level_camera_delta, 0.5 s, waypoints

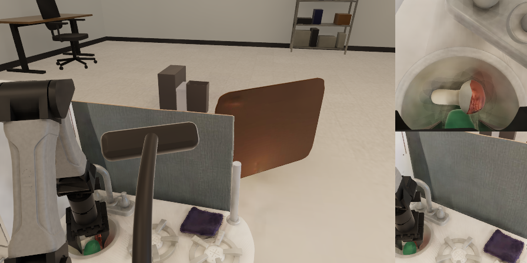R -291 630 543, -11 96 25, 94 2 35, 54. Camera 616, 0 45 89, 100 0 0

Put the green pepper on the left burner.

R500506494498500502478
